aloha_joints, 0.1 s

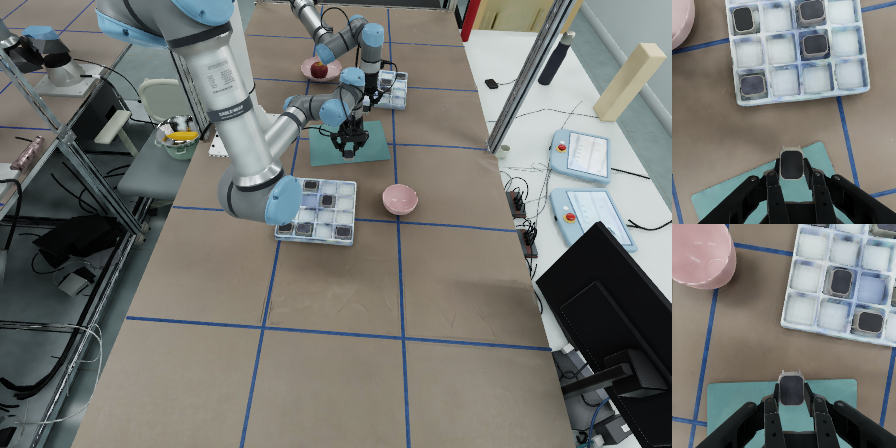R joints 30 -59 99 -89 110 148, 412 -150 73, 0 0 -100, -99 -17 0, 38. L joints -35 -130 -88 -93 -113 -142, 472 130 69, 0 0 -100, 98 -22 0, 38. Camera 408 -1126 995, -2 57 -82, 100 6 2
[-0.603, -2.270, -1.529, -1.627, -1.979, -2.483, 0.44, 0.532, -1.025, 1.719, -1.562, 1.913, 2.578, 0.44]

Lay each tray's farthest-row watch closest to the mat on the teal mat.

[-0.494, -2.360, -1.477, -1.623, -1.905, -2.781, 0.00, 0.480, -0.874, 1.566, -1.550, 1.879, 2.811, 0.00]
